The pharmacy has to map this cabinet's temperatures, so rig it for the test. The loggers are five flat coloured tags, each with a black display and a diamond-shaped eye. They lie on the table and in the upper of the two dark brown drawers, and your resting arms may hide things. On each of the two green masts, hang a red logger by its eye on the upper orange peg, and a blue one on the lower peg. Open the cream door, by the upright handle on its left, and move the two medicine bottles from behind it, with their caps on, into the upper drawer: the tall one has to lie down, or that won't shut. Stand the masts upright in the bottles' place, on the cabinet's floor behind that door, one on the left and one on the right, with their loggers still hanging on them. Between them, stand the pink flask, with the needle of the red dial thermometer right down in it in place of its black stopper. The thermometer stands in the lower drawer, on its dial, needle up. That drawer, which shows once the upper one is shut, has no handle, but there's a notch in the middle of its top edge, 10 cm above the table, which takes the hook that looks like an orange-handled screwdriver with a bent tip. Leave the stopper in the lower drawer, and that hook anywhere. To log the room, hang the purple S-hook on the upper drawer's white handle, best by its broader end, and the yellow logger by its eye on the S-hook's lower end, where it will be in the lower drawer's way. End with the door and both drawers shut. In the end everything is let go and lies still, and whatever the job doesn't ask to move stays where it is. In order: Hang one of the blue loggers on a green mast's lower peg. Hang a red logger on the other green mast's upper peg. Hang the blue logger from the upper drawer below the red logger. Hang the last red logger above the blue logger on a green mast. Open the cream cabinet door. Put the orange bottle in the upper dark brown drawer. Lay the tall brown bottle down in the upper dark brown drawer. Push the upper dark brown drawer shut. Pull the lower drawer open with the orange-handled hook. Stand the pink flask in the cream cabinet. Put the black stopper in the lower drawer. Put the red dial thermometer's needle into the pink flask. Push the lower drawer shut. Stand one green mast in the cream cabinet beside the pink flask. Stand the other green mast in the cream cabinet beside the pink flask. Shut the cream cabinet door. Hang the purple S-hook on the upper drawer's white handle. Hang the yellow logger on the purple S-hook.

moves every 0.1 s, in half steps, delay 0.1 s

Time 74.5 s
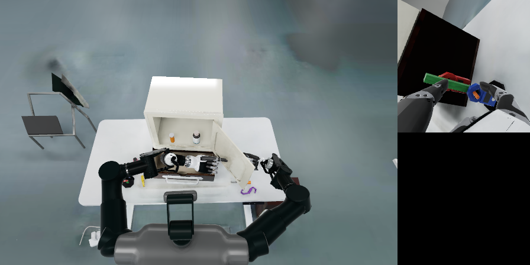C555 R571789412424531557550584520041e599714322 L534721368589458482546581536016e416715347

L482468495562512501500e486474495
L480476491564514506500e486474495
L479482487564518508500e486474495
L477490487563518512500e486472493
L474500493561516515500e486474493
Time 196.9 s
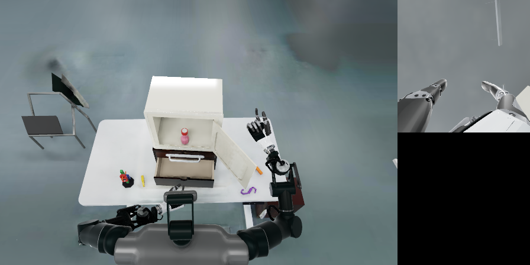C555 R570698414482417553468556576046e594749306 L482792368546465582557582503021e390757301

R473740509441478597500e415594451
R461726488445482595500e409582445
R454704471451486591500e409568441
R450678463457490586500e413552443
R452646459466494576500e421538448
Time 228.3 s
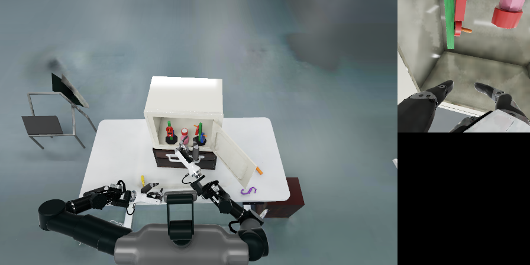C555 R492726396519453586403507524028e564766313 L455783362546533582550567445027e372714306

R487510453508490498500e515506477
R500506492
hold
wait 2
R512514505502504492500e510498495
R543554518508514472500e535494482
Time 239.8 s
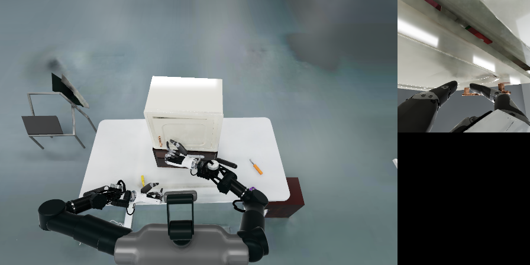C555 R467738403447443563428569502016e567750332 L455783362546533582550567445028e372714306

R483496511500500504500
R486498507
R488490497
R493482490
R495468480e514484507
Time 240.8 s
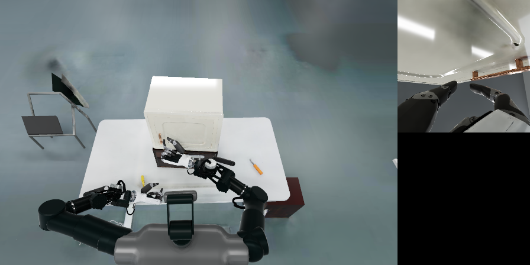C555 R464730401448442563426568502016e566747334 L455783362546533582550567445028e372714306

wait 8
Re500500500
R498506498504502496500e500502500
R496512494511502491500e500504498
R495516490515502487500e500506496
R495524486519502483500e502508494
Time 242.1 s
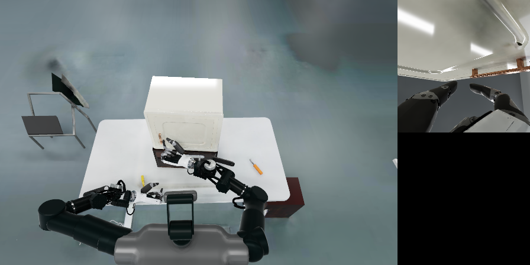C555 R464730400446441560430571507016e566747334 L455783362546533582550567445028e372714306

R493526482523504479500e502510492
R495526480527504477500e502510492
R493524476531502478500e503510490
R493524476535504478500e503512490
R494520472537504476500e503512490
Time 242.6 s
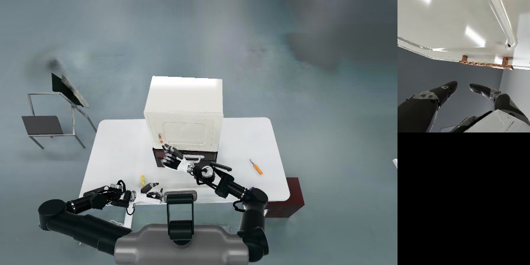C555 R462736395436439546446579530016e567749332 L455783362546533582550567445028e372714306

R492516465539502476500e503512488
R490512461541500478500e503512488
R488510457543500480500e503512488
R489504453545500482500e503512488
R489500449543498484500e505512486
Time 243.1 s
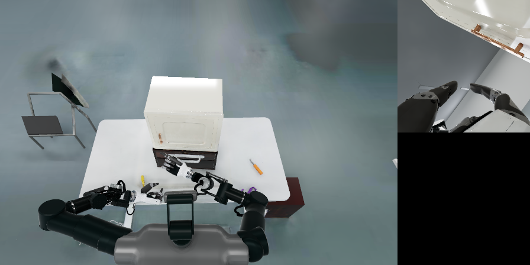C555 R459739385423440521463569562016e568752330 L455783362546533582550567445028e372714306

R487498445543496488500e505512486
R487496443541496490500e503512488
R489494441539496490500e503510488
R489492441536496492500e503510488
R491494445534496496500e503510490
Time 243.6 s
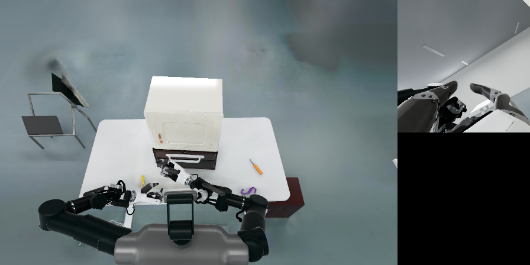C555 R455737370416445495467543584016e569754327 L455783362546533582550567445028e372714306

R493494450530496498500e503508490
R494494456524496497500e502508492
R494494464518496497500e502506492
R498498472514498499500e500504494
R499502482508498500500e500502496
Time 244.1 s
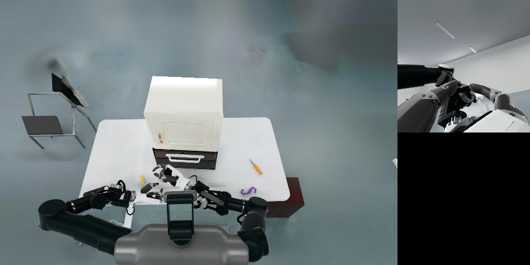C555 R454735358415451480465523591016e569756325 L455783362546533582550567445028e372714306

R500502494e500502498
hold
R500504502
R500504502
hold
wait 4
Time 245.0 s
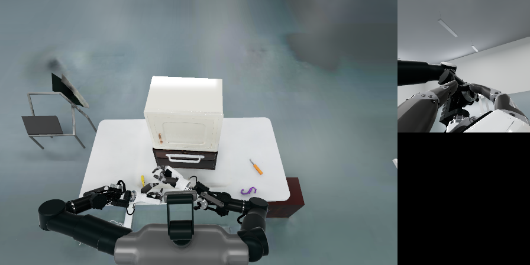C555 R454735357416451478464521591016e569756325 L455783362546533582550567445028e372714306

hold
R502502502502502498500e502500500
R508506508506504496500e506498498
R517514517512508493500e514494499
R529524526521512487500e524492495
R536532532527514481500e530488494
R546540537533516478500e536486492
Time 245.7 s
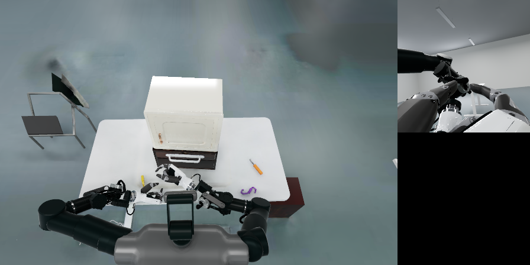C555 R457738360411460478471511595016e572755324 L455783362546533582550567445028e372714306

R556544541537516474500e541482490
R564552542542516470500e545478488
R572556540544516466500e547476487
R578566538546514461500e549472483
R584570535548512457500e551470481
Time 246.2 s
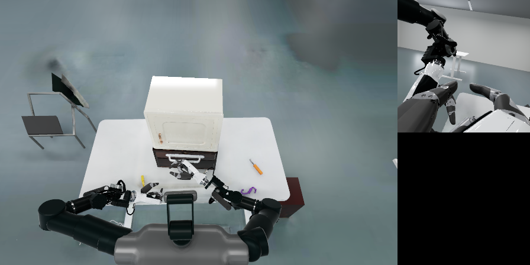C555 R472751369402493480482479596016e583750322 L455783362546533582550567445028e372714306

R592576531547508453500e551466479
R601582528547506447500e551462475
R611586524545504444500e550460473
R621586521541500442500e548458471
R629590515537498438500e544456470
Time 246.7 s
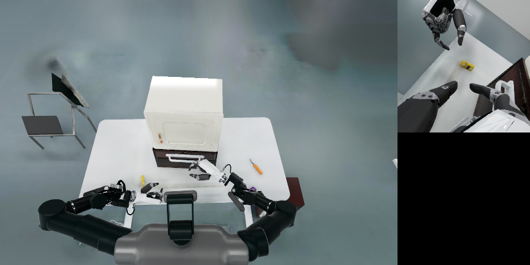C555 R496771375411544492468450580016e594741316 L455783362546533582550567445028e372714306

R640588512534496438500e540454468
R646584504528494437500e536454468
R654580499522492437500e532454468
R657570495517492439500e528456469
R657560491513492441500e524458469
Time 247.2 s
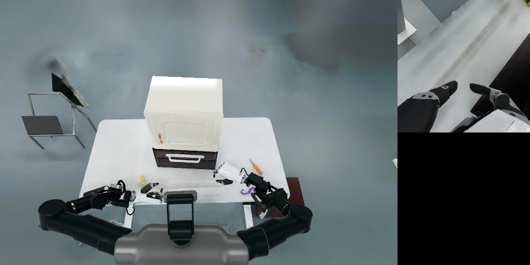C555 R531794376449586504435458563016e604730308 L455783362546533582550567445028e372714306

R653548486509492446500e520460471
R645538484507494452500e517462475
R633528481504494456500e513466477
R615518482502494462500e511472479
R593510485500496470500e507478484
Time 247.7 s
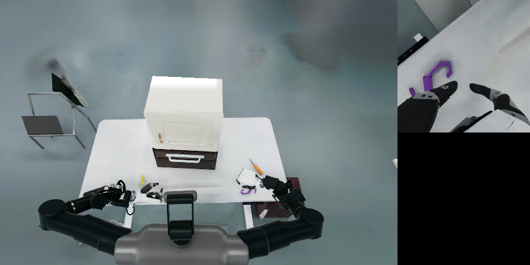C555 R567805372491599509417487555016e608722302 L455783362546533582550567445028e372714306

R569506486499498478500e505482488
R540502492501500488500e502488492
R516500497e502496496
R506500500
hold
